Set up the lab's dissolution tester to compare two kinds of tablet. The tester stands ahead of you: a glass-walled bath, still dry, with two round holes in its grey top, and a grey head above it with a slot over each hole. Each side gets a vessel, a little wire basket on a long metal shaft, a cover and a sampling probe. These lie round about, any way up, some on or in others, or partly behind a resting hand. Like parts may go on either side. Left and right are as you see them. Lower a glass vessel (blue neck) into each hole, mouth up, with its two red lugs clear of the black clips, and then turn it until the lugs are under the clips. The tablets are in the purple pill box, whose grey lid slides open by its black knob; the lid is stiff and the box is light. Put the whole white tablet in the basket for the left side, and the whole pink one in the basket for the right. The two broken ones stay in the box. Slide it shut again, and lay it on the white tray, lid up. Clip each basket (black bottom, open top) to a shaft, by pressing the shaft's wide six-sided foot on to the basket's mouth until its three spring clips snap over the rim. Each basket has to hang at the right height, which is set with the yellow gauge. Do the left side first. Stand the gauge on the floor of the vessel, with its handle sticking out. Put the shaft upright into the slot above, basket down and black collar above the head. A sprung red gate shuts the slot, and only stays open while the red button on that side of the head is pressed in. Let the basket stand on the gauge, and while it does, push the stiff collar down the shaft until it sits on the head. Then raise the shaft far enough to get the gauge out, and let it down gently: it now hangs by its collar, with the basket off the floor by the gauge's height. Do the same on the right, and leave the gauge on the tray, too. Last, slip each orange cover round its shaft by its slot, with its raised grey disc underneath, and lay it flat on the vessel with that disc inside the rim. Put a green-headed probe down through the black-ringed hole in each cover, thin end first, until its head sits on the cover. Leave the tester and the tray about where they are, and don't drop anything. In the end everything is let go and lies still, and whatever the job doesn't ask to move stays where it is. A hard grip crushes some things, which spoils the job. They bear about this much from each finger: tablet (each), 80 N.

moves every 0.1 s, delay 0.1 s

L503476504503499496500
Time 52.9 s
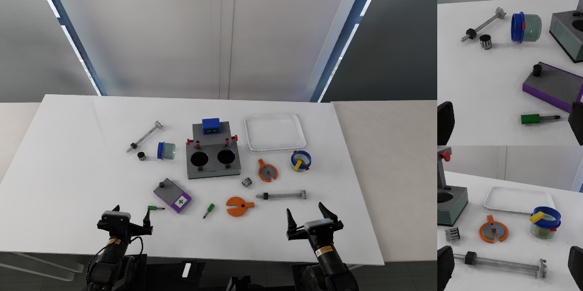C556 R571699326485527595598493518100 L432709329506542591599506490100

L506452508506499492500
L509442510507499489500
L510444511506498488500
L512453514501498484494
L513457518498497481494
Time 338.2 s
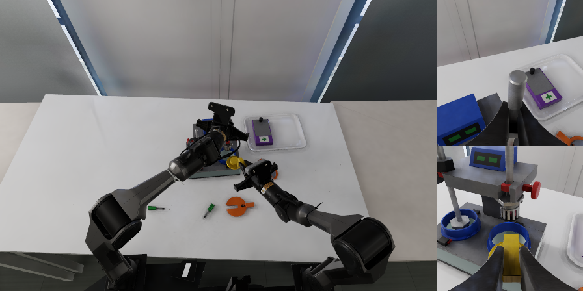C556 R525700367452533581586501551014 L511668390530549582594500466010

R501497496
R499496497
R499496498
R499496498
R500496498
R500497499
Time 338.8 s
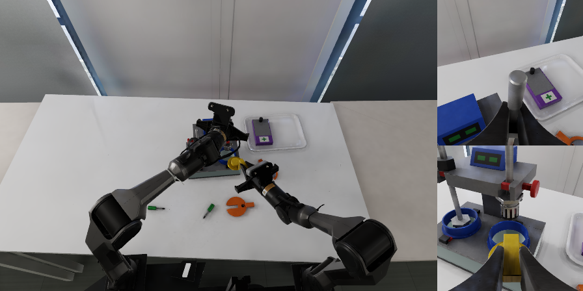C556 R525700366452532581586501551014 L511668390530549582594500466010

R500498499
hold
hold
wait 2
R512497508500503499490 L500505500
R525494517500507499490 L500510500
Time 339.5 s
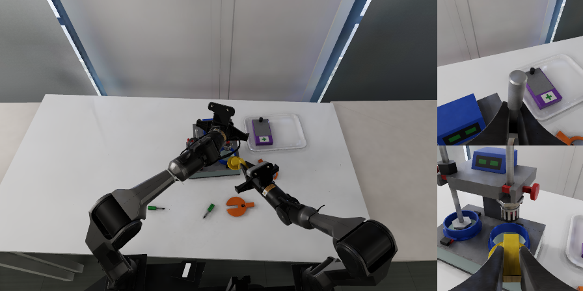C556 R526699365452531582586501550014 L511668390530549582594500466010

R535493523500510499490 L501515500
R527494519499508500490 L501515500
R526495521500507500490 L501517499
R527495525500508500490 L501518499
R532495531500509499490 L501520498
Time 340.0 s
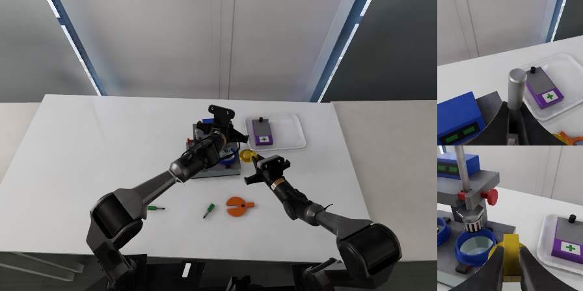C556 R537697372462530587592501540014 L511671390530548582594501466010

R524499525499507499490 L501516498
R524503526498507499490 L501516497
R525506529498507499490 L501517497
R530506534498509499490 L502519497
R523505526498507499490 L502517497
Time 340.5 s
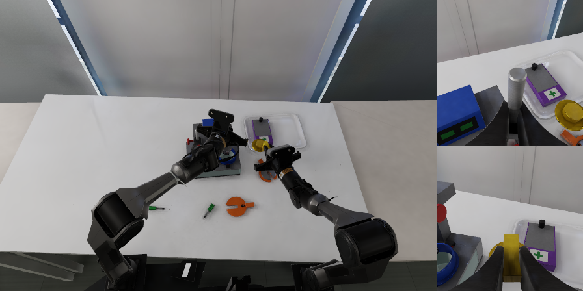C556 R548696383472530591596500529014 L511676391530548583594501466010

R523507527499506500490 L502516497
R525509530499506500490 L502517496
R529510535499507500490 L502518496
R522506527500505500490 L501516496
R522507527500505500490 L501516496
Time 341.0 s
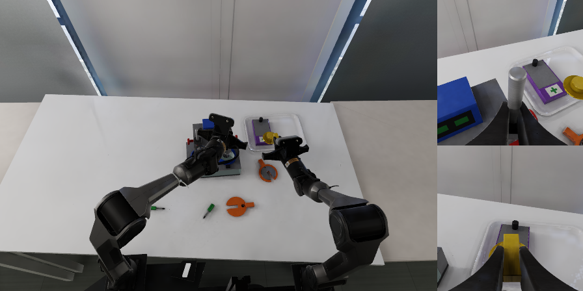C556 R559699393481531593598500520014 L512681391530548583594501466010

R524510529500505500490 L501516496
R529513533500506500490 L501517496
R523510526500504500490 L501514496
R523512524500504500490 L501513496
R524515526501504500490 L501512496
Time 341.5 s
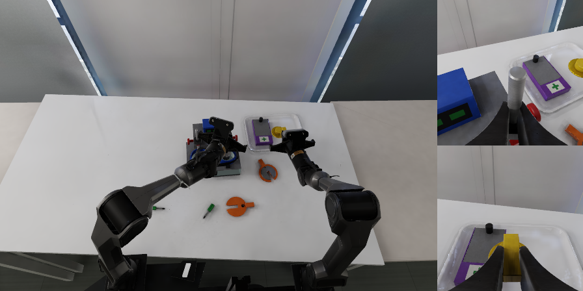C556 R568703403488532594599499513014 L512685391530548583594501466010

R528519530501505501490 L501513497
R522514523500504501490 L501513497
R518520517 L501514497
R515528515500502500490 L501516497
R510532511 L501516497
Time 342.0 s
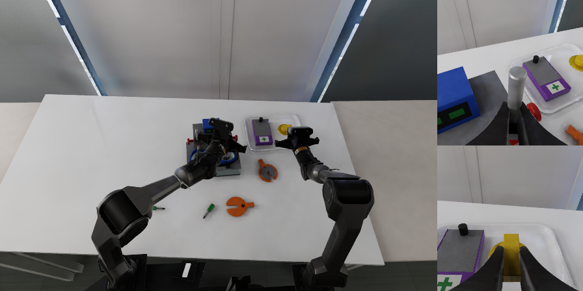C556 R577711411493532595600500507014 L512685391530547583594501466010

R506531507 L501515497
R504522504 L501513497
R504514504 L501511497
R504507504 L501511497
R504503503 L501509497
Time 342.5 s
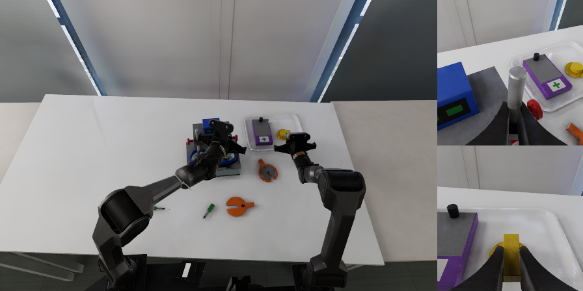C556 R578722413493532594600500507014 L512688391530548583594501466010

R504500503 L501503497499500500521
R504500503 L500502497499500500521
R504500503 L499502498499500500512
R504500503 L499501499
R503500503 L498501499
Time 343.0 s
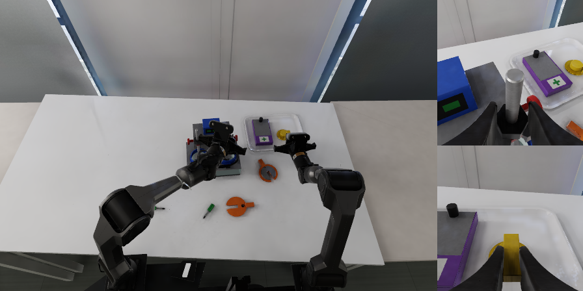C556 R578722413493532595600500507014 L512689390530548582594501466029

R503500502 L498501499
hold
hold
R500500500500500500521 L497495494
R499501500500500500521 L496491489
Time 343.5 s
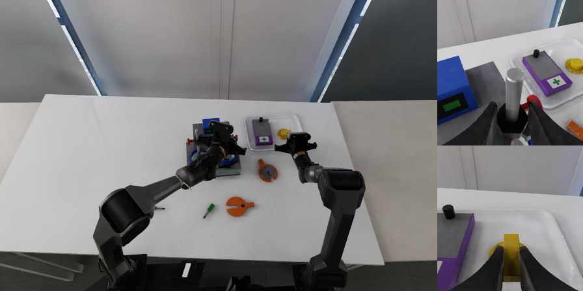C556 R579722414494532595600500506016 L511689390530549582594501466029

R499501500500500500515 L495488488
R500503498 L498488491
R499505498 L497486494
R499505498 L496486495
R499504498 L495485495
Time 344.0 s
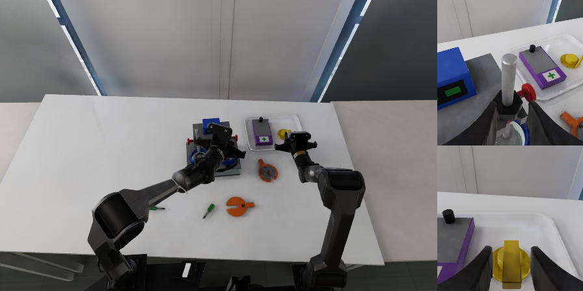C556 R579721414494530595600500506033 L511688386531550581594499465029

R499504498 L495485495
R499504498 L496485495
R499504498 L496486495
R499503498 L496488497
R500503498 L497490499
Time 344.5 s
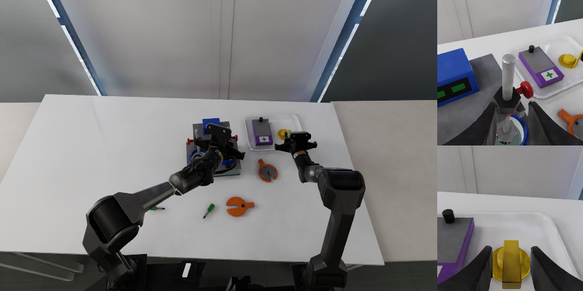C556 R579721414494530595600500506033 L510685383531550581594499465029

R499503499 L497491501
L498492501
L498492501
L498492502
L498492501
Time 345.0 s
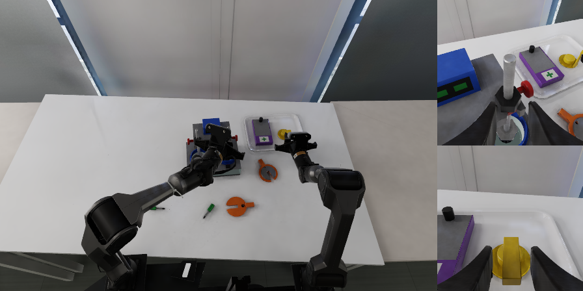C556 R579721414494531595600500506033 L509684383530550581594499465029

L499494501
L500495501
L501497501
L501497501
L501498501
L501498501
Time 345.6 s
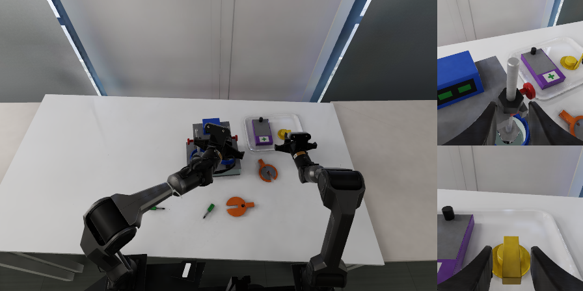C556 R579722414494531595600500506033 L509683383530550582594500466029

hold
hold
hold
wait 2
R501490490
R502480480
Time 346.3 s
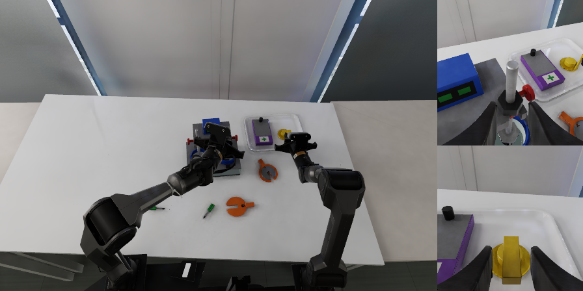C556 R579722413494531595600500506033 L509682383530549582594500466029

R500476479497500499506
R499476485496499497506
R498484495491499495513
R496491500488499494510
R493495501485499493515
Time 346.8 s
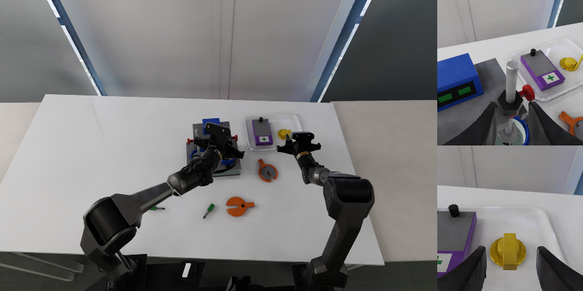C556 R579716407496539592600498505046 L509682383530549582594500466029

R491493501485498492511
R490492498484498492515
R491492495483498493510
R489493490482497494515
R488494486481497494510
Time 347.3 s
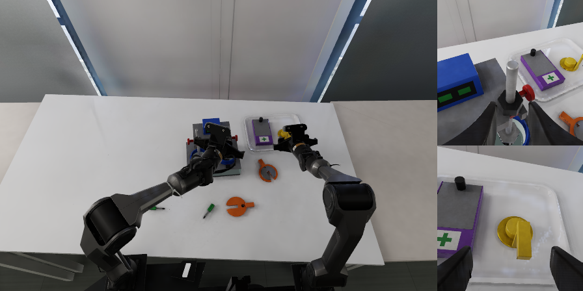C556 R575716406498561579599490511070 L509682383530549582594500466029

R486496481480496494515
R485497478479495495510
R483498475479493495513
R482499472479493496508
R481500470480492496500
